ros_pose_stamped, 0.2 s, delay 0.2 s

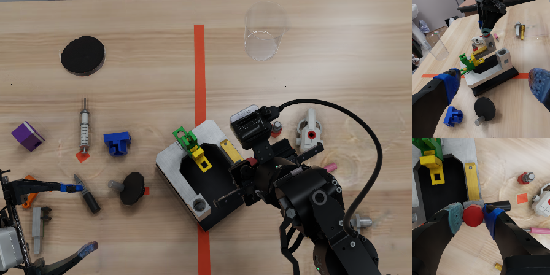R 309 -76 120, 45 23 -86, 45 -89 0, 22. L 223 148 197, 27 -95 -16, -93 -21 -30, 69. Camera 129 -4 816, 30 -1 -95, -4 -100 0
right_pose: {position: {x: 0.3091, y: -0.0762, z: 0.1202}, orientation: {x: -0.938, y: -0.226, z: -0.255, w: 0.061}}
right_gripper: {position: 0.0217}
left_pose: {position: {x: 0.2233, y: 0.1479, z: 0.1967}, orientation: {x: 0.527, y: -0.548, z: 0.573, w: 0.306}}
left_gripper: {position: 0.0688}

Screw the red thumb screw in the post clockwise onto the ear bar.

right_pose: {position: {x: 0.3094, y: -0.0785, z: 0.1189}, orientation: {x: -0.962, y: -0.073, z: -0.263, w: 0.017}}
right_gripper: {position: 0.0000}
left_pose: {position: {x: 0.2231, y: 0.1478, z: 0.1966}, orientation: {x: 0.527, y: -0.548, z: 0.573, w: 0.306}}
left_gripper: {position: 0.0700}
